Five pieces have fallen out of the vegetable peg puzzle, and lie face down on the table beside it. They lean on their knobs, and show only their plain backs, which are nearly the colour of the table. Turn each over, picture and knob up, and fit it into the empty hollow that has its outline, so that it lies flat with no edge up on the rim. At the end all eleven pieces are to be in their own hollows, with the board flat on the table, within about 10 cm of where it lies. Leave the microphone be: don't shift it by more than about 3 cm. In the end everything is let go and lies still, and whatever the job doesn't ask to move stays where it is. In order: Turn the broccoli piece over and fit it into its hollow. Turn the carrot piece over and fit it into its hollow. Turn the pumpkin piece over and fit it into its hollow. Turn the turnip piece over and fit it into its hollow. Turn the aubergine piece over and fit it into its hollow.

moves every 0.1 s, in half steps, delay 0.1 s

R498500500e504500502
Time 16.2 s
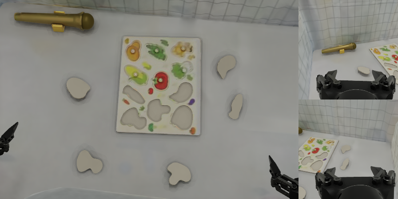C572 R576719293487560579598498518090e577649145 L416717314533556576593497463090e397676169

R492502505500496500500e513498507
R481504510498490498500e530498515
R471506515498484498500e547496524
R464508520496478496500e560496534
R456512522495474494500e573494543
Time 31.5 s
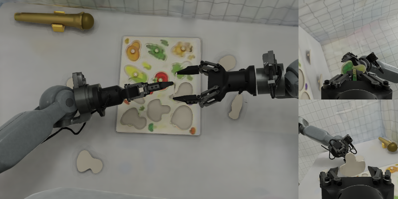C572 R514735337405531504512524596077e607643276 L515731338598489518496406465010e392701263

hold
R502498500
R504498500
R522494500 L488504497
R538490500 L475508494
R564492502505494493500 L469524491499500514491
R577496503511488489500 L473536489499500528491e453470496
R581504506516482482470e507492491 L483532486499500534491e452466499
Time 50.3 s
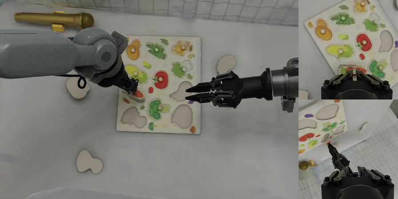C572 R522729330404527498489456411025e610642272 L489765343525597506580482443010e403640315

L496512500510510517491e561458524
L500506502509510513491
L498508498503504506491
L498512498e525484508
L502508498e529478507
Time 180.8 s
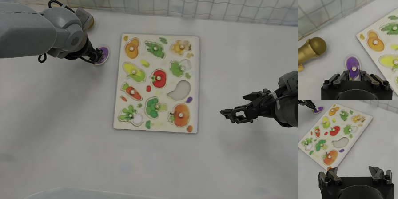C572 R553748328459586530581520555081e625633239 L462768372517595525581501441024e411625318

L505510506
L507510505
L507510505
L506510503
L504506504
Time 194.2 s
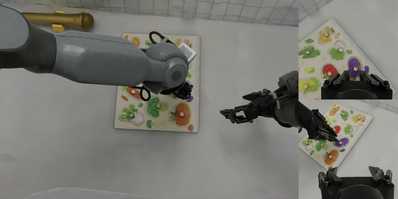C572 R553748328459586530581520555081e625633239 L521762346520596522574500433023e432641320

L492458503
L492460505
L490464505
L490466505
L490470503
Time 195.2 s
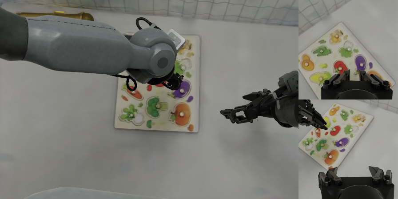C572 R553748328459586530581520555081e625633239 L514748347520596522574500432023e424630321

L494488503
L500492502
L502496500e504488500
L502496502
L504494502
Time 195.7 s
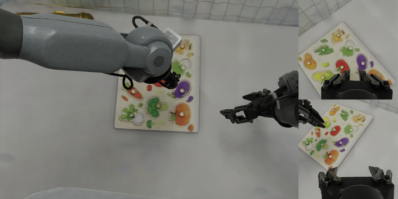C572 R553748328459586530581520555081e625633239 L512747347520596522574500433023e423628321

L506494501
L504494502
L504496502
hold
hold
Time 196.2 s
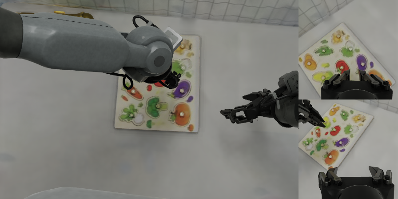C572 R553748328459586530581520555081e625633239 L513747347520595522574500432023e423627321

hold
hold
hold
hold
hold
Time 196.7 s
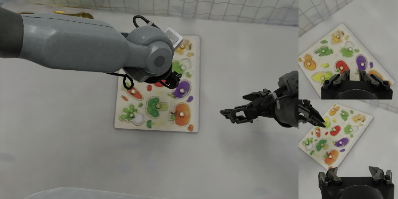C572 R553748328459586530581520555081e625633239 L513747347520595522574500432023e423627321

hold
hold
hold
hold
hold
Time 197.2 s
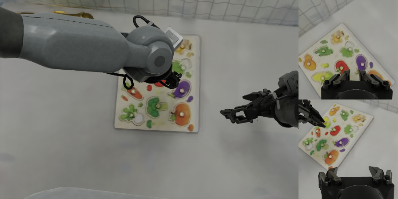C572 R553748328459586530581520555081e625633239 L513747347520595522574500432023e423627321

hold
hold
hold
hold
hold
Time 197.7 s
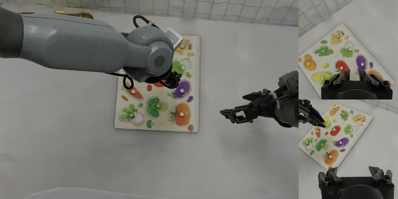C572 R553748328459586530581520555081e625633239 L513747347520595522574500432023e423627321

done
